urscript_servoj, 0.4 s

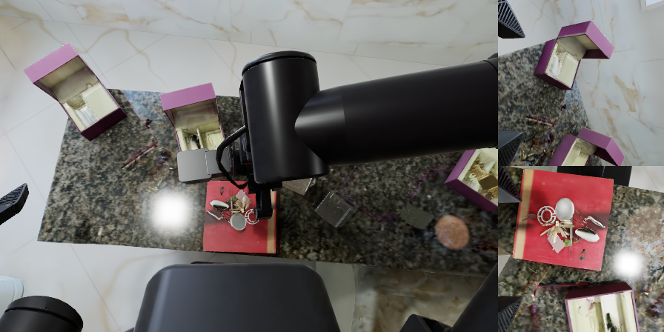R joints 55 -160 -77 -124 -97 70 13, 296 -16 108, 4 4 -100, 98 19 4, 103. L joints 26 25 74 -152 9 73 -86, 271 432 184, 75 -33 -58, -41 -91 -2, 103. Camera 143 -13 742, 29 2 -96, 7 -100 0
servoj([0.9520, -2.7840, -1.3415, -2.1562, -1.7008, 1.2228, 0.2228]) # right
rq_move(0) # right
servoj([0.4491, 0.4390, 1.2981, -2.6602, 0.1505, 1.2688, -1.5057]) # left
rq_move(0) # left

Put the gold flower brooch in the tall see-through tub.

servoj([0.9806, -2.9130, -1.3446, -2.1287, -1.7831, 1.2197, 0.1519]) # right
